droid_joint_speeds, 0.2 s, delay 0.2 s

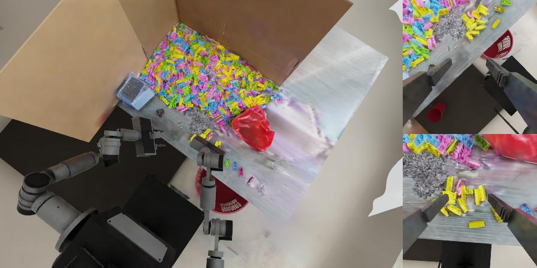R joints 158 -117 -106 -39 -5 90 28, 536 -12 80, 37 3 -93, 5 -100 -1, 70. L joints -121 -94 129 -129 -23 128 -14, 405 189 179, 29 -29 -91, -71 -71 0, 60. Camera 391 -46 1232, 13 9 -99, 57 -82 0

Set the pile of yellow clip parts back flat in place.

[0.00, 0.00, 0.00, 0.10, 0.00, -0.10, 0.00, 0.57, 0.00, 0.00, 0.00, 0.00, 0.00, 0.00, 0.00, 0.34]
